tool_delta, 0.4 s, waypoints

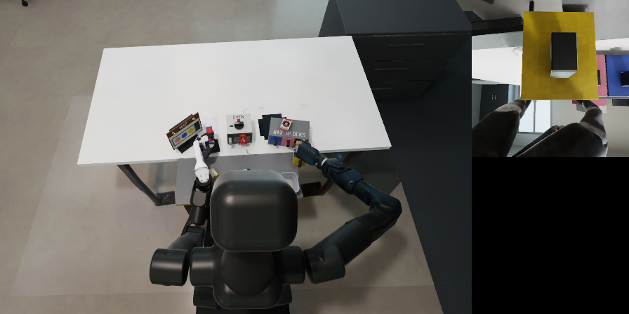R 285 1094 628, 10 50 86, -99 0 12, 56, tips 1 85 170, 0 156 180, -12 94 122, -29 102 125, -46 106 121. L -133 1068 661, 66 0 75, -75 -1 66, 34, tips -3 102 158, -3 161 162, 11 110 106, 31 106 108, 49 108 108. Camera 1174, -1 89 46, 100 1 0

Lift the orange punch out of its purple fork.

R504502507500500499504t500500500i500499500 L499500503501500502499t500500500
